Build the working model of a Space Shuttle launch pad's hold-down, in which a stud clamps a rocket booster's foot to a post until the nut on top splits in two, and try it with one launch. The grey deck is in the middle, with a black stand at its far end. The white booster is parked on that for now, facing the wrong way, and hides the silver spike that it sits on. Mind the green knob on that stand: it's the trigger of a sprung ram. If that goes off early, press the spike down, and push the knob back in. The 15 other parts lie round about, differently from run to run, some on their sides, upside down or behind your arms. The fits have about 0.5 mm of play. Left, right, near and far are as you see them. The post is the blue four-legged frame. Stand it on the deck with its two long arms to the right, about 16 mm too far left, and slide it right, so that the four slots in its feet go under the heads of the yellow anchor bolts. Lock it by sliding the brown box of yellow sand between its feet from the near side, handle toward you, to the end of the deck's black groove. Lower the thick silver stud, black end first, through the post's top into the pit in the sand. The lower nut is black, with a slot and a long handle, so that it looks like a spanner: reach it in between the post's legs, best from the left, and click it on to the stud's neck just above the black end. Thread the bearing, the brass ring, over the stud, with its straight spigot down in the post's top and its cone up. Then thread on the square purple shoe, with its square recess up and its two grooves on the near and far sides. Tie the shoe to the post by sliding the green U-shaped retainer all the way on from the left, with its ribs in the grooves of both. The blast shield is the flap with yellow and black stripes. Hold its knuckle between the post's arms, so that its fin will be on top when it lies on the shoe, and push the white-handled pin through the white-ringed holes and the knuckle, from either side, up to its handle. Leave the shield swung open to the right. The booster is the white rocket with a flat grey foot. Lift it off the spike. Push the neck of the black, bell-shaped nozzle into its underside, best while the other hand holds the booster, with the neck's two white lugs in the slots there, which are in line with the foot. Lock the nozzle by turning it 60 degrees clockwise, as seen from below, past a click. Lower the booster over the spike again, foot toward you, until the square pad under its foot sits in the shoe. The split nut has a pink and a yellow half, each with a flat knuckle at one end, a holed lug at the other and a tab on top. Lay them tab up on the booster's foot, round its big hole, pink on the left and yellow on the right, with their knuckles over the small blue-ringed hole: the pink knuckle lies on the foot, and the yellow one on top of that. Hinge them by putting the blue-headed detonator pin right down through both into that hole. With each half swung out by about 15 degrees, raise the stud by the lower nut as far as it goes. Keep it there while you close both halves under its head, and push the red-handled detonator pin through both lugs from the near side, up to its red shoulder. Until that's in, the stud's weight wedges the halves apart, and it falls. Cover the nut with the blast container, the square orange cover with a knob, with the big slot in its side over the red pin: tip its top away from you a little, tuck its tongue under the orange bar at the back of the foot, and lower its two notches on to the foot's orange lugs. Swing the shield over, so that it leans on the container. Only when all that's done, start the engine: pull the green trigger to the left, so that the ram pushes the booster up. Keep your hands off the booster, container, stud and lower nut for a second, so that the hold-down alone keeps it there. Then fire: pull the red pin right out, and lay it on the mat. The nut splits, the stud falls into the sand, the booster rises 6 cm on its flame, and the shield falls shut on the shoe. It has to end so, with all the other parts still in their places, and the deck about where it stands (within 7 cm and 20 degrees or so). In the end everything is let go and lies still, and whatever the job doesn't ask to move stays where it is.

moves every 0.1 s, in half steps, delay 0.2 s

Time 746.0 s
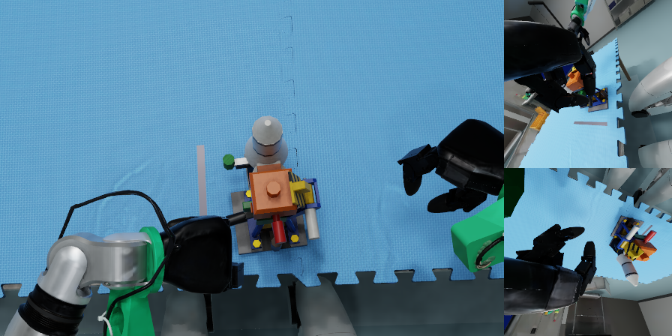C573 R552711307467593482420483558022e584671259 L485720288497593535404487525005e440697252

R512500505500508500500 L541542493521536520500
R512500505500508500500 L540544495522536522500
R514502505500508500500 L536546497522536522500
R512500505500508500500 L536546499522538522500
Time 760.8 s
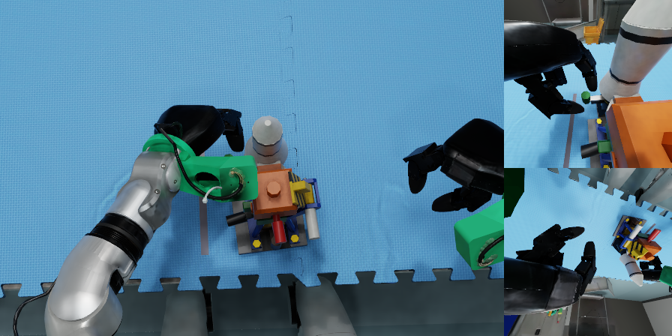C573 R554711308467593482422484561022e584671258 L491736326531594486456501410035e455690270

L500500498500500500477
L500498500500500500489
L502498500500500500489
L502498500500500500489
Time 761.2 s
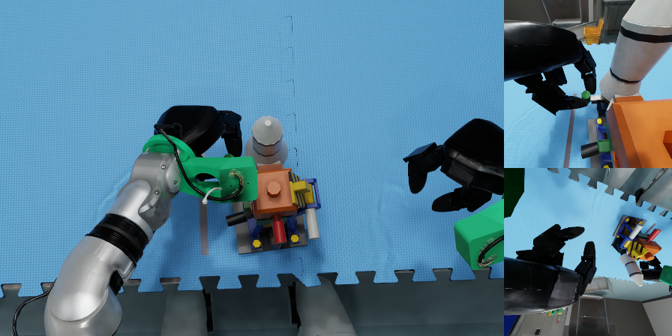C573 R554711308467593482422484561022e584671258 L491736326531594486456501410016e455690270

L500498500
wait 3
L496500500
L490498499
L484498499
L484500499
L484498499
L484498501
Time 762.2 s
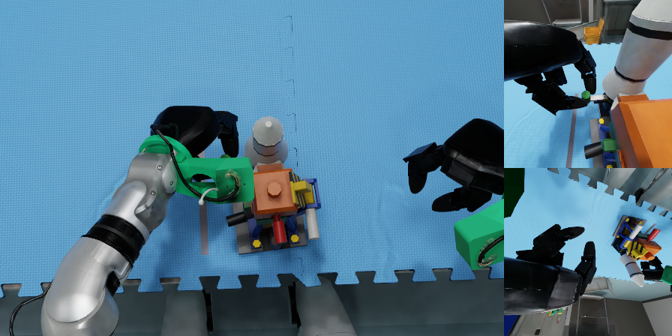C573 R554711308467593482422484561023e584671258 L489736326531594486456501410016e454690270

L486498501
L490498501
L490498501
L490498501
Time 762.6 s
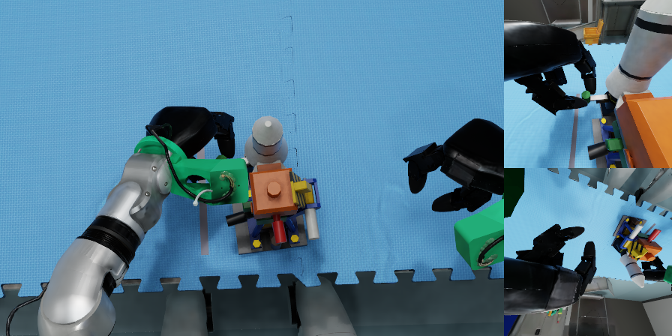C573 R554711308467593482422484561023e584671258 L488736326531594487455502410016e453690269

L490498501
L490498501
L490498501
L490498501
L492498501
L492500501
L492498501
L492498501
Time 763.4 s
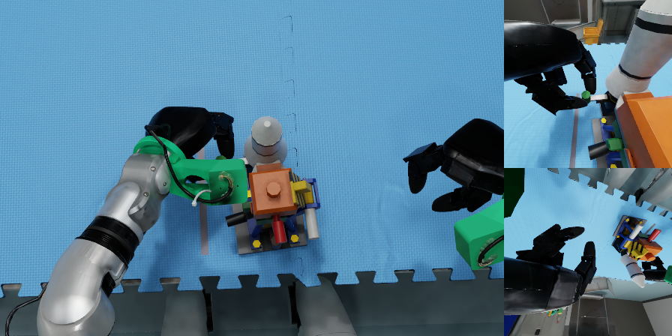C573 R554711308467593482422484561023e584671258 L488736325531594486455502411016e453690269

L492500501
L494498504
L496498502500500500490
L498498502
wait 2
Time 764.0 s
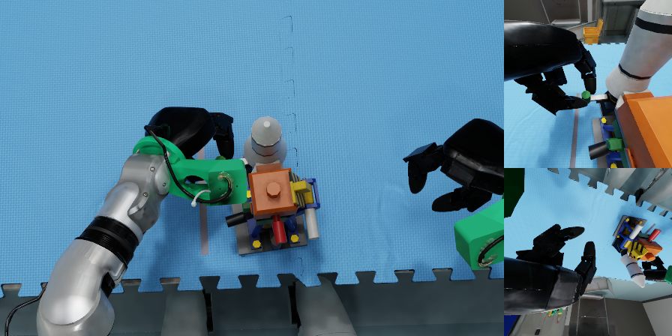C573 R554711308467593482422484561023e584671258 L488736325531594486455502411016e453690269

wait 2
L500498502502500500530
L500498502502500500530
L498498502502498500523
L502500500502500500515
L504500500502500500511
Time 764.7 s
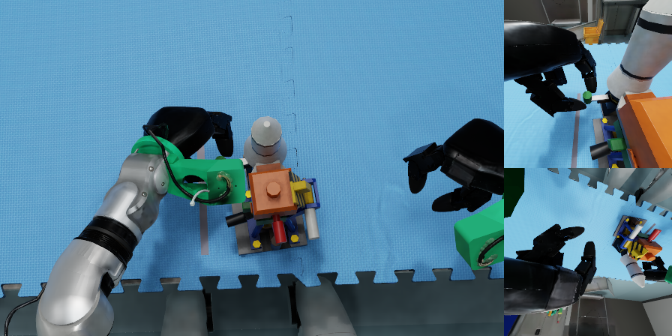C573 R554711308467593482422484561023e584671258 L487736325531594486455501411026e453690269

L504500500502500500508
L506500500500500500507
L506500500500500498506
L504500500500500500505
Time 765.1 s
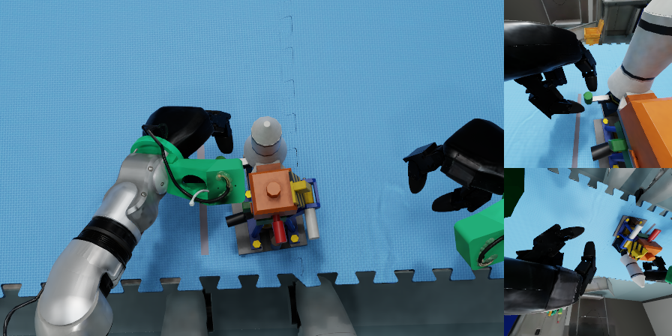C573 R554711308467593482422484561023e584671258 L487736326530594487456502410033e452690269

L506500500502500498505
L506500498502502498505
L506500500502502498505
L506500498500500500505
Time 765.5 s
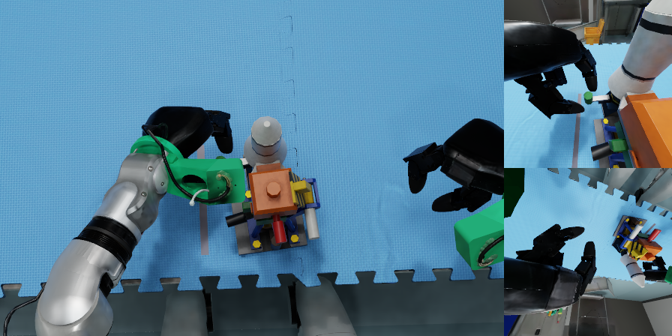C573 R554711308467593482422484561023e584671258 L487736326530594487456501410034e453690269

L506502498500500500505
L506500498500500500505
L504500500500502498505
L504500500500502498505
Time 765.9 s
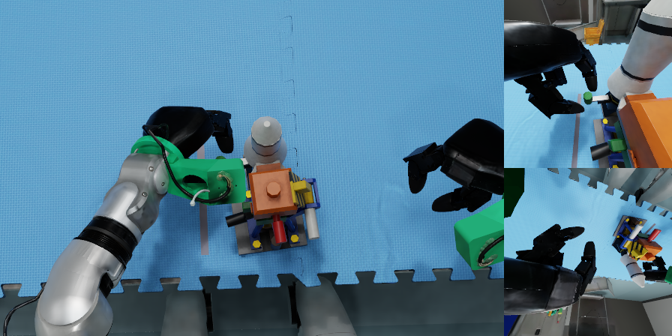C573 R554711308467593482422484561023e584671258 L487736326530594487456502410034e453690269

L504500500502500498505
L508500501502500498505
L508498499502502498505
L504502500500500500505
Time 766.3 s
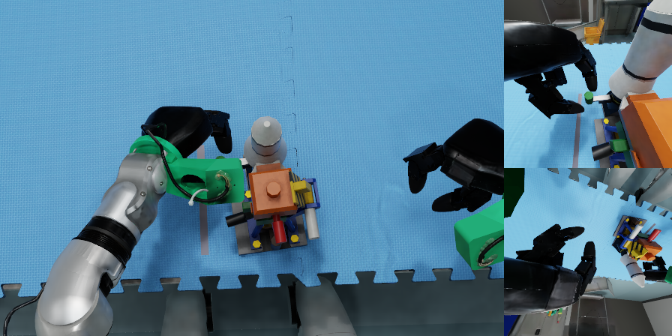C573 R554711308467593482422484561023e584671258 L487736326530594486456501410034e453690269

L504502500500500500505
L506502498500500500505
L506500500502500500505
L506500498502500498505
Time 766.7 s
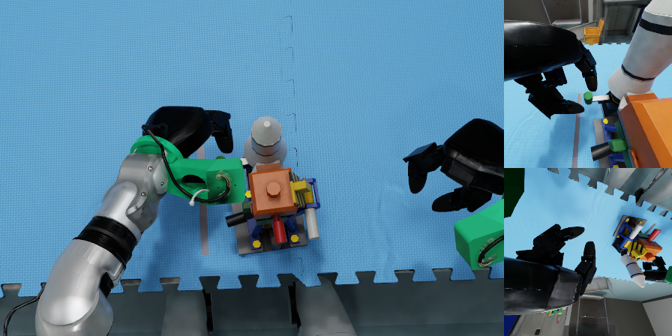C573 R554711308467593482422484561023e584671258 L487736326530594486456501410034e453690269

L504500500502500498505
L506500498500502498505
L506500500500502498505
L506502498
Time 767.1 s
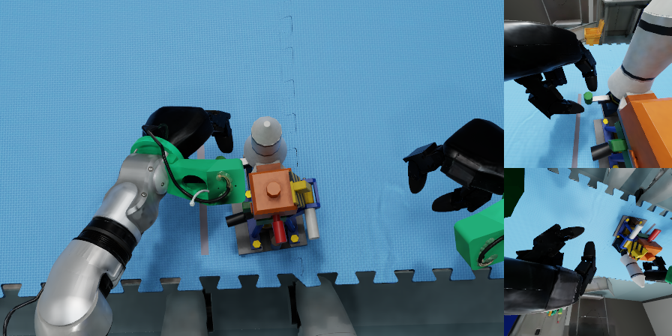C573 R554711308467593482422484561023e584671258 L487736326530594487456502410034e452690269

L508500499
L508498501
L508500501
R508504497486506501512 L498472504
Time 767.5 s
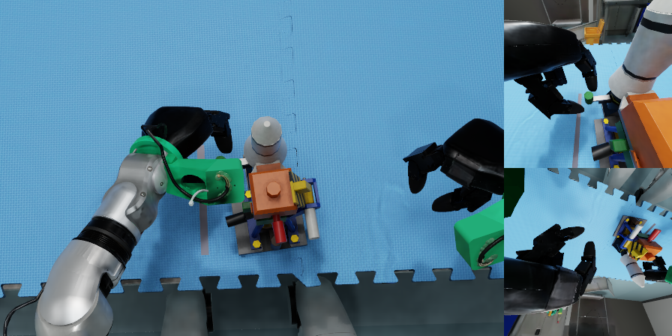C573 R554711308467593482422484561023e584671258 L487736326530594486456501410035e452690269

R514508495472514504512 L489444507
R514508497465518505510 L475440488504508496500
R506508498467516506508 L458454471504514494500
R504506500474514504507 L465466461505520492500
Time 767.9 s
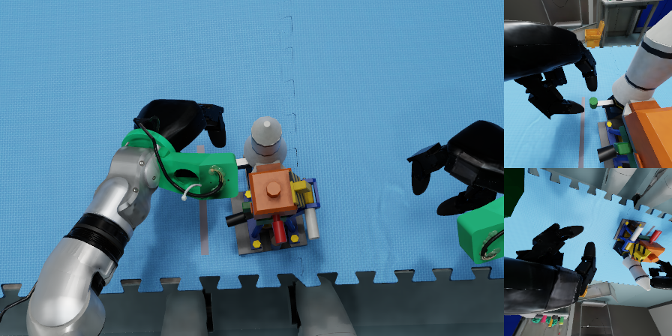C573 R555713307465590474425490566027e584671259 L484731326529595487455502411035e450687268

R500504500474514504506 L465466459507522490500
R498504500474514504506 L459466457507522490500
R496504500474512504505 L455468459507520490500
R494504500474514504505 L461466457507522488500
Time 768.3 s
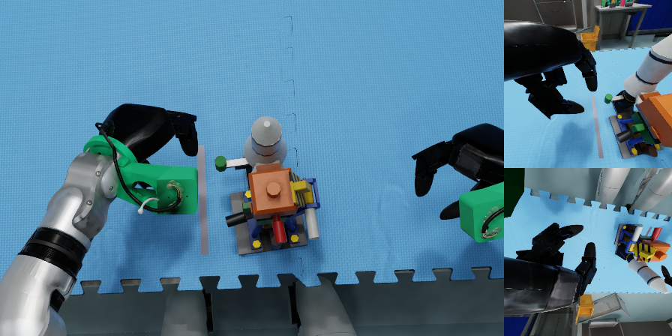C573 R556714306461584462431501573030e583673260 L474725320529595487448504415035e441683263

R494504498473514506505 L457466457507522488500
R494504498474514504505 L453464460507520490500
R490506497469514506505 L453468460507520488500
R490508497465516505505 L449466460507520488500
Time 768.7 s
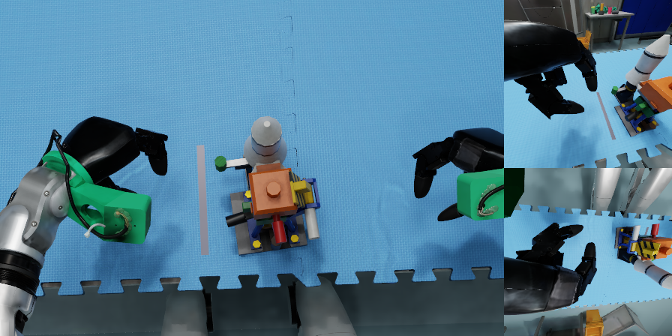C573 R556716306455576452438512577030e582673261 L464720313529595486438508422035e435680257

R492504499476512504505 L464474471505514490500
R490504499474514504505 L468474476507512490500
R488506497468514504505 L470478476505512490500
R482508497462518505505 L475484482505506492500
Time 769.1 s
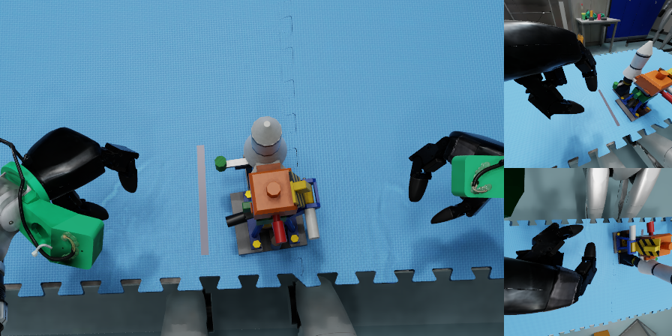C573 R554717305449565443443524579030e581675263 L456715307530594485429512430035e433679253

R484508497460520505505 L488490493502502494500
R482508497460520505500 L502496498502500494500
R480510497460518505500 L502496500500498494500
R480510497458520503500 L502496502502498494500
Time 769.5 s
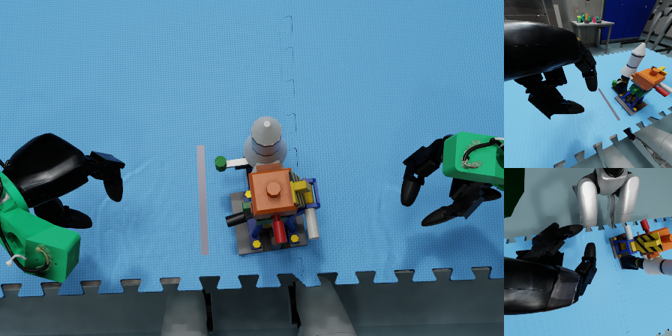C573 R552719304441549436451540577030e579676265 L452713304531594485426513434035e432678253

R480508495458520503500 L502496502500498494500
R478508494458520503500 L502496502500498494500
R476508496460520505500 L502496502500498494500
R474508496460520503500 L504496502502498494500
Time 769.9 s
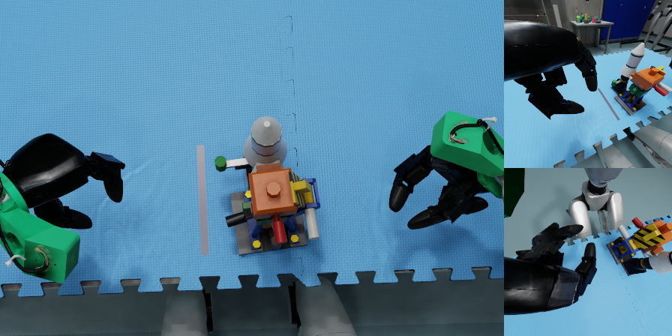C573 R548721303432531434458558570030e577678268 L452713304531594485426513434035e432678253

R472508496460520503500 L504496502502498494500
R470508496460518503500 L504496502502498494500
R468510494458518505500 L502498502500498494500
R470510496458518503500 L502498502500496494500
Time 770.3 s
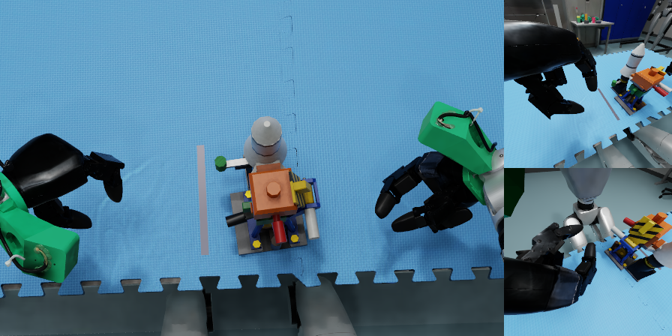C573 R543723302423513437464572559030e573680271 L452713304531594485426514434035e432678253

R468508496460518503500 L502498502500496494500
R464510495458518503500 L502496502502496494500
R466508495458520503500 L502498502500498494500
R464510495458520501500
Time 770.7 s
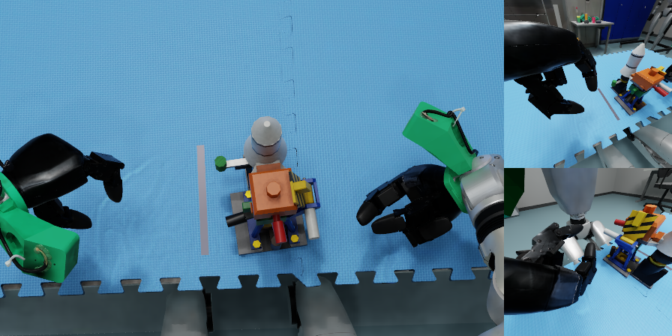C573 R537725300417495445466584543030e569684273 L452713304531594485426514434035e432678253

R462510493460518501500
R456510493460518503500 L504496502502498494500
R456510493458518503500 L504496502502498494500
R454510495460518503500 L504498502
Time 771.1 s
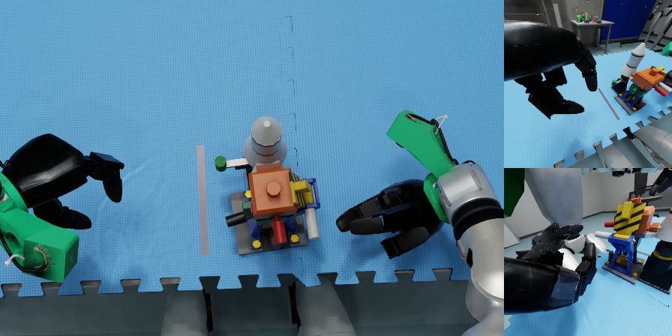C573 R531727299412482457468591527030e565686275 L452713304531594485426514434035e432679253

R458510495466516501500
R462508493472512502500
R478506496482506499500
R480502495490502497500
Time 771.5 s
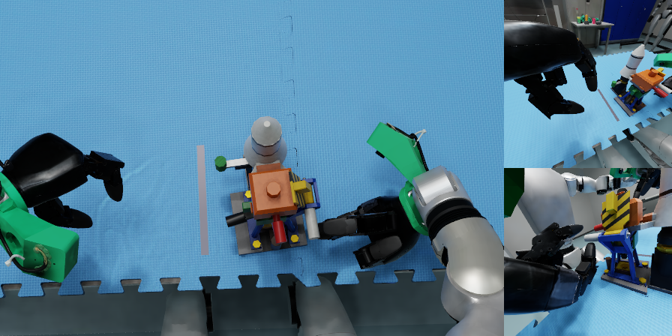C573 R522728298408470474467594507030e559690276 L452713304532594485427515434035e432679253

R480500495
R479496492496498500500
R481498493
R479498492496498500500
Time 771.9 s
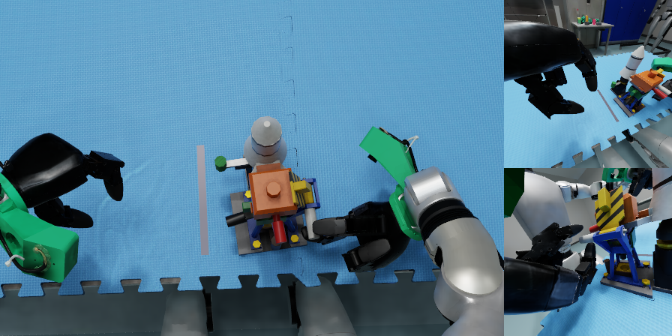C573 R519728298407469479467594503030e558691276 L453713304533593486427516433035e432679253

R479498492
R481498493496498500500
R486500493
R490500493
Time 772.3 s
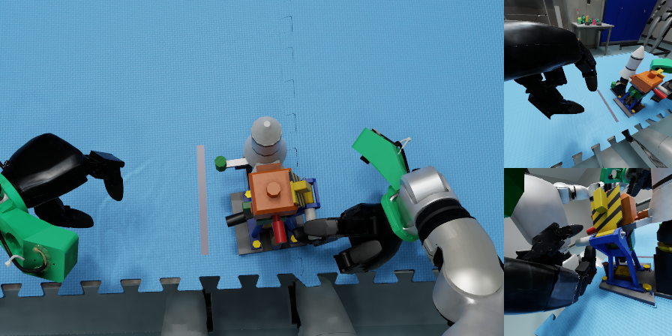C573 R516728298407468481467594502030e558691276 L453712304534593486427516433035e432679253

R494502494
R494500494
R496502496
R496502496
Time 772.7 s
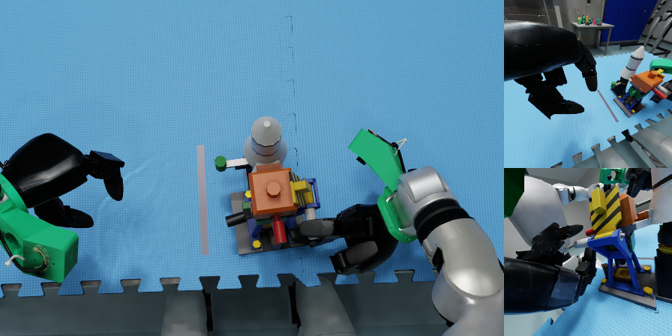C573 R515728297407468481467594501030e558691276 L453713304534593486427516433035e432679253

R498502496
R496502494
R496502494
R496502494
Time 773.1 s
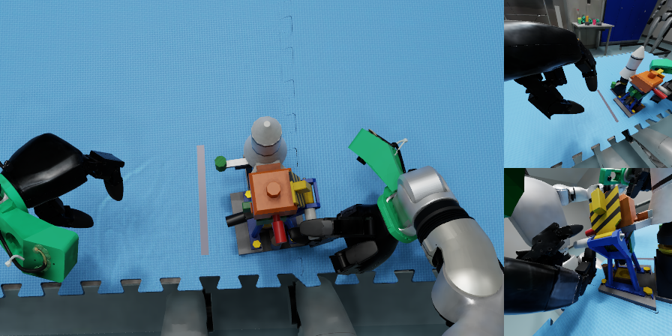C573 R515728297407467481467594501030e558691276 L453713304534593486427516433035e432679253

R498502496
R498502496
R498502496
R496502496
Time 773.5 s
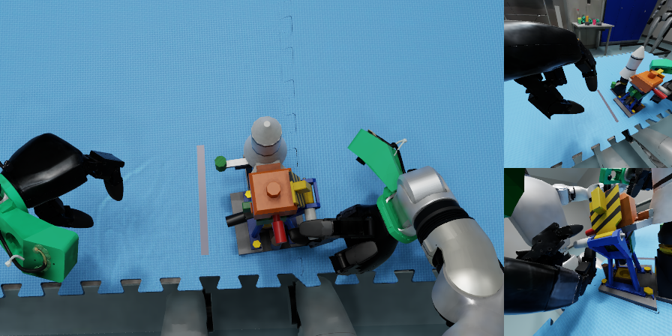C573 R515728297407467481467594501030e558691276 L453713304534593486427516433035e432679253

R498502496
R486500493500496500500
R479498490
R473496490500494502500
R473492490500494504500
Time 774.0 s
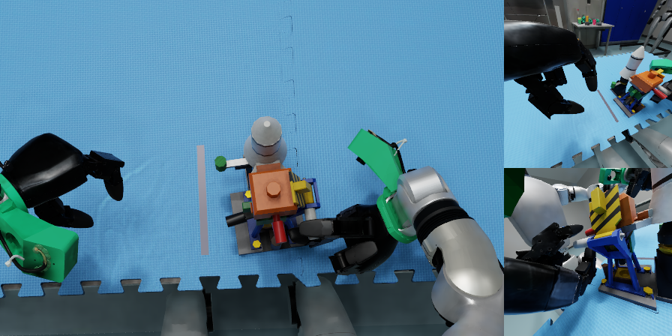C573 R514728297407468481467594501030e558691276 L453713304534593486427516433035e432679253

R477496492
R482494495
R484496493
R483494491
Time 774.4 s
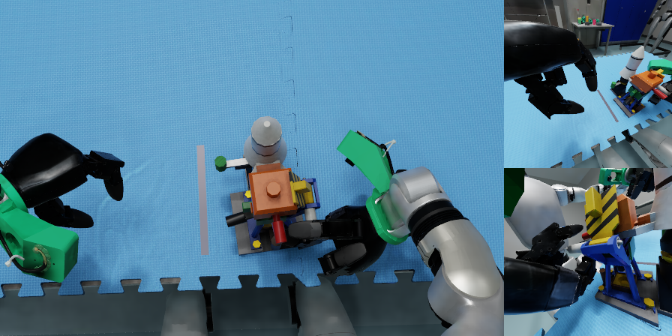C573 R511727297408466481465594501030e557692276 L453713304534593486427516433035e432679253

R483494491
R486494493
R492498495
R494498494
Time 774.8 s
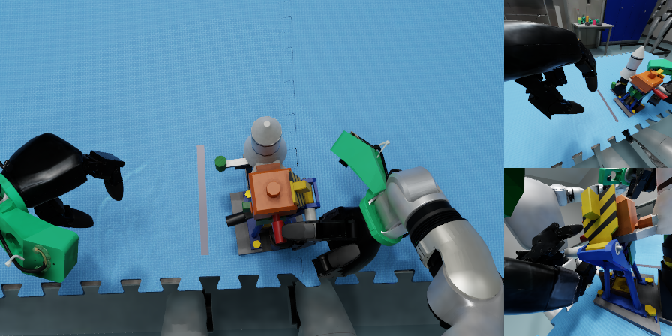C573 R509726296408466481465594501030e557692276 L453713304534593486427516433035e432679253

R494500494
R494500494
R494500496
R494500496
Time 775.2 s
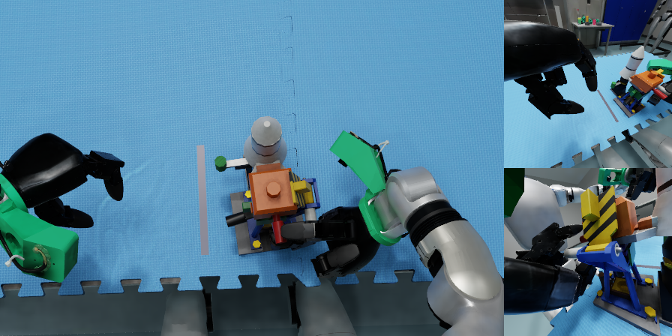C573 R509726296408466481465594501030e558692276 L453713304534593486427516433035e432679253

R494500496
R494500494
R496500494
R496500494
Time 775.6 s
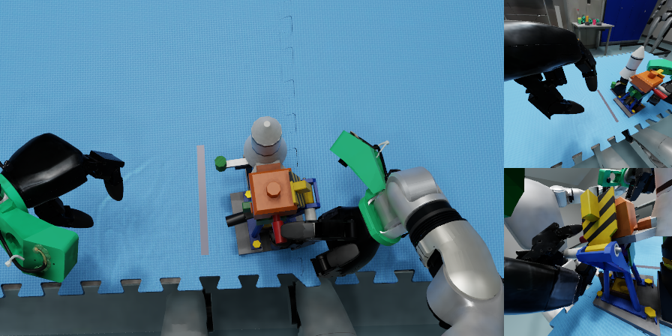C573 R508726296408466481465594501030e557692276 L453713304534593486427516433035e432679253

R494500494
R494500494
R494498494502494500500
R494498494502494502500
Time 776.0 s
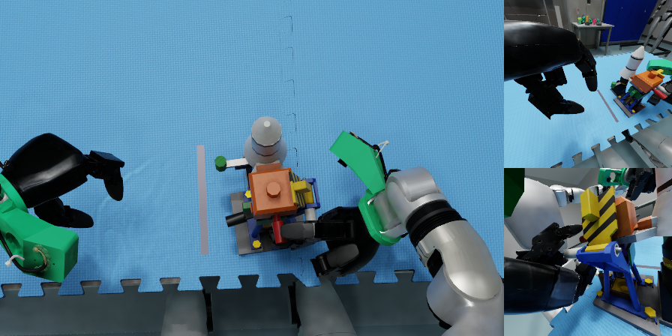C573 R508726296408466481465594501030e557692276 L453713304534593486427516433035e432679253

R494498494502494502500
R496502494502494498500
R494502494502494498500
R494502494
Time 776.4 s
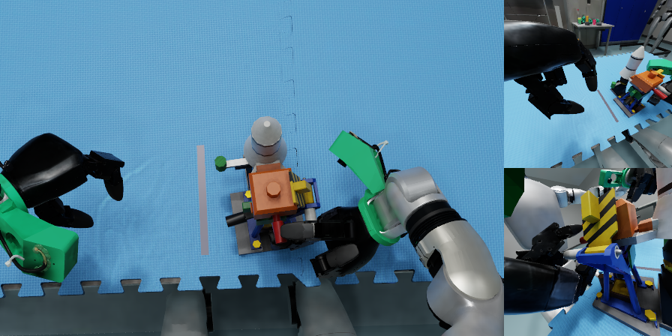C573 R508726296409465480464593501030e557692276 L453713304534593486427516433035e432679253

R494502494
R494502494
R496502494
R494502494
R494502494
R494502494
R496500496
R496500494
R496502494
R494500496
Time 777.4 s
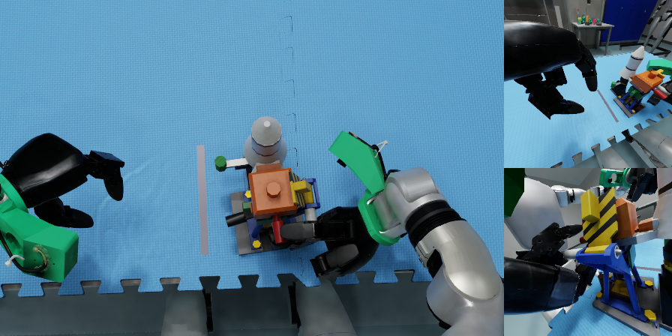C573 R508726296409465480464593501031e557692276 L453713304534593486427516433035e432679253

R494502496500496498467
R494502496500496498467
R494500496502496498480
R496500494502496498491
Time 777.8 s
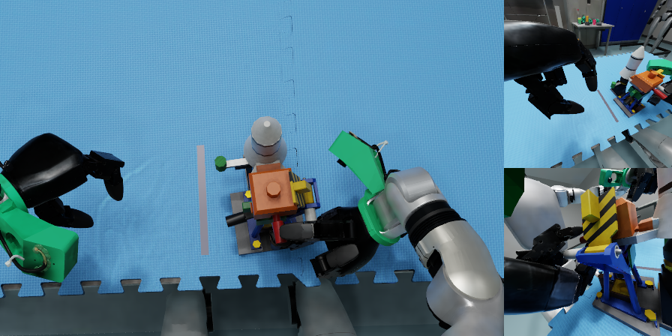C573 R508726296409465480464593501019e557692275 L453712304534593486427516433035e432679253

R494498494502496500491
R494498496500496500491
R494498496
R494498496
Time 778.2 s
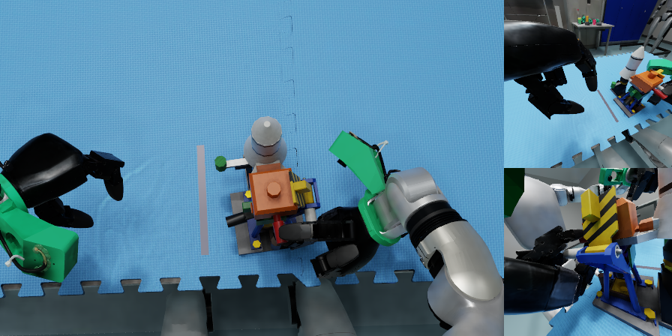C573 R508726296408466480465594502013e558692275 L453712304534593486427516433035e432679253

R494498496
R494498496
R494498496
R494498496
R494498496
R494498496
R494498496
R494498496
R494498496
R494498496
R494498496
R496498496
R499500486
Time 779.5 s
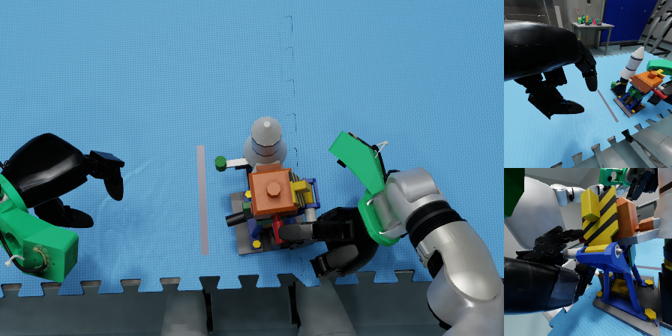C573 R508726296408466480465594501013e558692275 L453712304534593486427516433035e432679253

R500500476
R498496468
R499494466
R498492480
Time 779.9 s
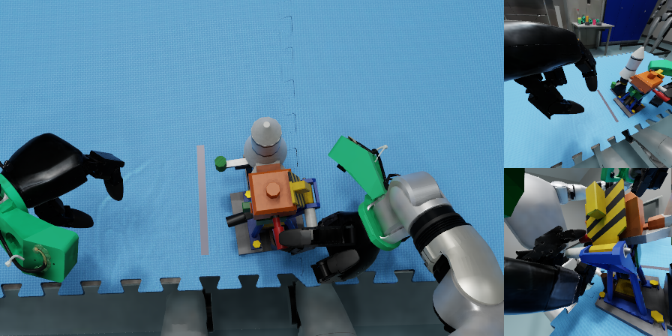C573 R508726294408467479466594502013e559693274 L453712304534593486427516433035e432679253

R499494482
R499496482500498502491
R499496482
R499496488
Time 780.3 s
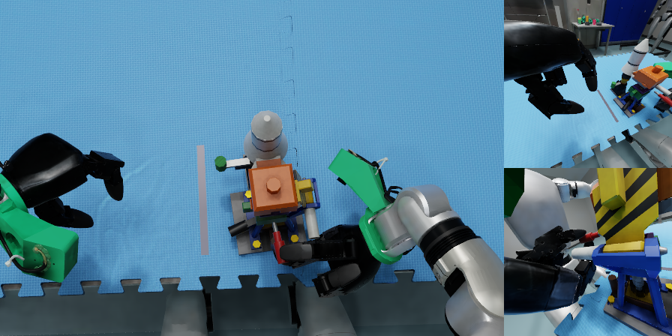C573 R509726289408467478466594501013e564695271 L453712304534593486427516433035e432679253

R501496488
R501498486
R501496482
R501496484
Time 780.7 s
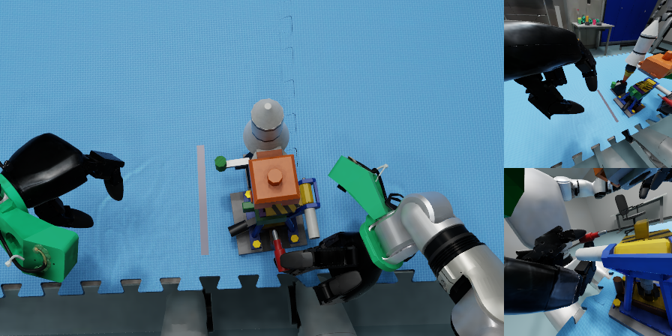C573 R509726286408467477466594500013e565696269 L453712304534593486427516433035e432679253

R501496490
R498496498
hold
hold
